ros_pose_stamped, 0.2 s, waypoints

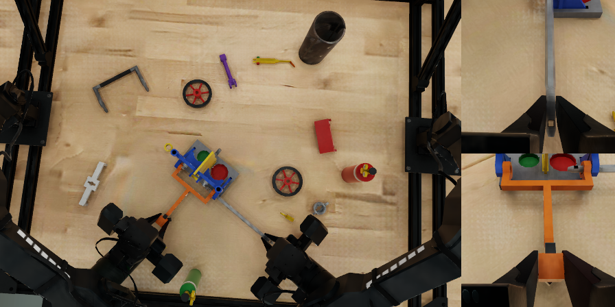R 215 -122 50, -57 41 -71, 58 82 0, 18. L 238 105 44, -41 -57 -71, -81 58 -1, 7. Camera 148 21 756, -12 -1 -99, -7 100 0
right_pose: {position: {x: 0.2154, y: -0.1223, z: 0.0495}, orientation: {x: -0.281, y: -0.882, z: -0.115, w: 0.361}}
right_gripper: {position: 0.0180}
left_pose: {position: {x: 0.2378, y: 0.1049, z: 0.0442}, orientation: {x: 0.420, y: -0.824, z: 0.177, w: 0.336}}
left_gripper: {position: 0.0068}

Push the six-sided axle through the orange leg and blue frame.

right_pose: {position: {x: 0.2153, y: -0.1225, z: 0.0497}, orientation: {x: -0.281, y: -0.882, z: -0.115, w: 0.361}}
right_gripper: {position: 0.0000}
left_pose: {position: {x: 0.2356, y: 0.1017, z: 0.0441}, orientation: {x: 0.421, y: -0.823, z: 0.175, w: 0.338}}
left_gripper: {position: 0.0000}
